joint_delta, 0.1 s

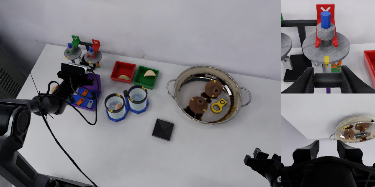R joints -10 38 -35 0 47 4, 210 -332 211, 67 -11 -73, 15 99 -1, 42. L joints 9 104 -37 15 -45 -10, 454 314 117, 94 -6 -35, -7 -100 0, 26. Camera 22 -10 796, 47 10 -88, 20 -98 0

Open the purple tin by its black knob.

R500500500500500500501 L496509497488498514496
